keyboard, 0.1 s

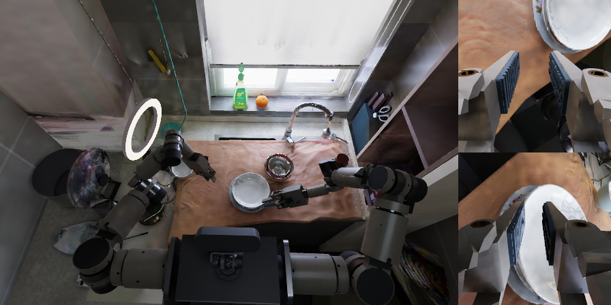R 149 1131 390, -80 60 1, -48 -65 59, 14. L -100 1037 470, 35 93 -9, 86 -35 -37, 25. Camera 1238, -2 87 50, 100 2 0

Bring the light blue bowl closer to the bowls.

R> x1 L> a19 f22 w20 i4 e1 j4
